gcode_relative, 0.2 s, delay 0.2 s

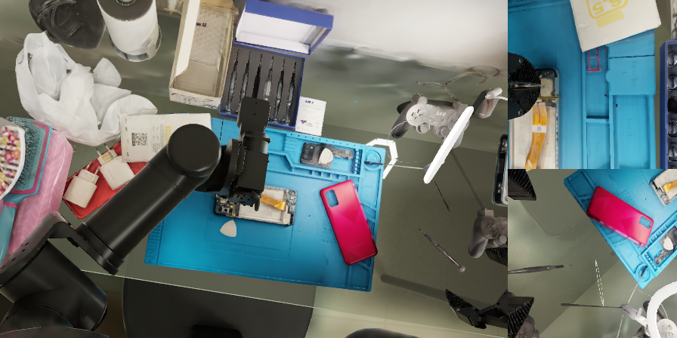R 151 -384 120, 28 32 -91, 76 -65 0, 105. L 242 71 38, -12 1 -99, -3 -100 -1, 2. Camera 181 163 1001, 12 -14 -98, 13 -98 15

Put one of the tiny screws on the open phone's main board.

T2 G91 G1 X1.9 Y0.4 Z-1.0 A0.0 B-0.2 C-0.1 S0.0
